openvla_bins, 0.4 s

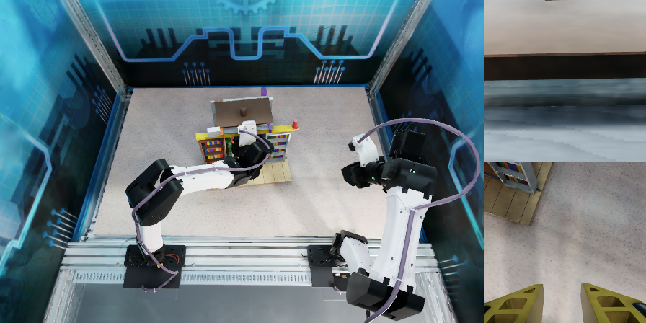R 315 23 768, -22 -6 97, 91 -37 18, 23. L 10 -95 935, -8 -68 73, 100 -9 3, 27. Camera 942, -2 -48 -88

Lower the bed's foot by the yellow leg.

128 128 128 128 128 128 64 128 128 128 129 128 128 62
